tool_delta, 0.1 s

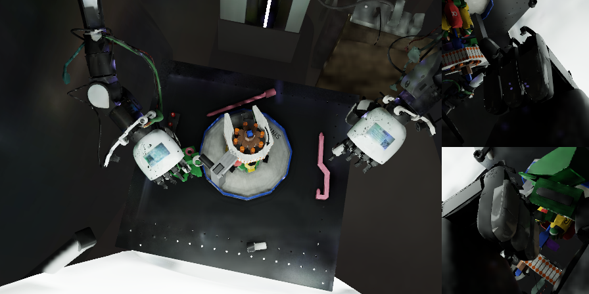R -92 1106 262, 53 83 14, -46 15 87, 33, tips 19 101 73, 20 42 78, 16 74 8, 35 72 0, 52 73 -14. L 267 993 288, -62 70 36, -45 7 -89, 46, tips 33 -104 70, 30 -32 72, 20 -72 11, 36 -69 -3, 50 -67 -14. Camera 1182, 0 97 25, 100 0 0

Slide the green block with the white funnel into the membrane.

R452547491510483507467t500500500i500500500r500500500 L488496521499493487497t500499500i500501500m500500500
